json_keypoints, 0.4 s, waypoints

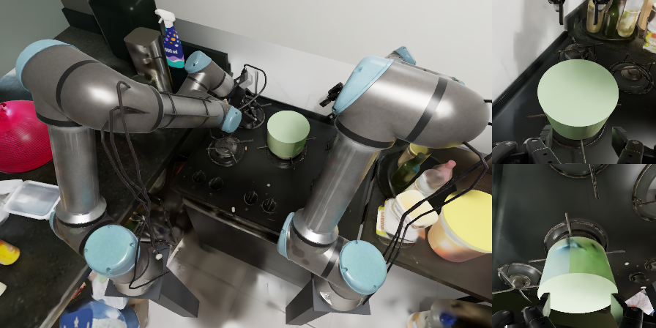R 578 -280 224, -6 64 -76, -100 -9 0, 71. L 554 -35 222, 5 -64 -77, -100 -9 1, 70. Camera -189 -38 1030, 54 4 -84, 6 -100 0
{"right": {"points": [585.7, -357.1, 315.8, 623.6, -275.9, 223.9, 533.3, -284.0, 224.3]}, "left": {"points": [547.5, 41.6, 313.4, 508.5, -39.3, 221.9, 598.5, -31.6, 221.3]}}

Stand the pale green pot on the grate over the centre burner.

{"right": {"points": [585.3, -358.7, 320.8, 623.2, -277.9, 228.7, 533.2, -285.9, 228.9]}, "left": {"points": [549.3, 43.5, 317.8, 510.9, -37.7, 226.4, 600.5, -29.9, 226.0]}}
